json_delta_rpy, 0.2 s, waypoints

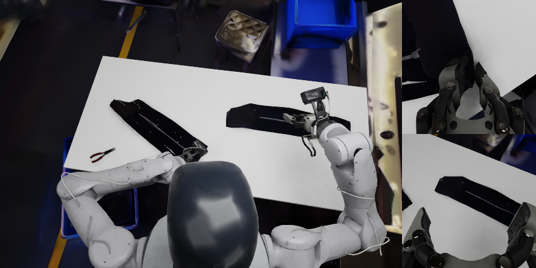R 454 -348 318, 77 22 -60, 27 -96 -1, 121. L 327 46 21, 24 -31 -92, -79 -61 0, 10. Camera 74 6 1144, 34 0 -94, -2 -100 -1

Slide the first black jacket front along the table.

{"left": {"position": {"x": -7.6, "y": 2.6, "z": -1.1}, "rotation": {"roll": 0.0, "pitch": 0.0, "yaw": -1.0}, "grip": 0.00}}
